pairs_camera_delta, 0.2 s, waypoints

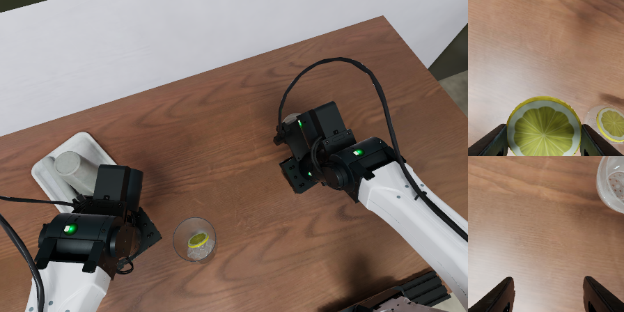R 131 25 663, -20 6 98, 84 -49 21, 48. L -193 161 581, -15 26 95, 78 -56 28, 50. Camera 760, 0 -40 -91

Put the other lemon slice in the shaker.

R: position x=+0 y=-32 z=+14 rotation rx=+0.3 ry=-0.8 rz=-1.1 grip=-5 | L: position x=+30 y=+3 z=-67 rotation rx=+3.6 ry=+2.2 rz=+5.9 grip=-3
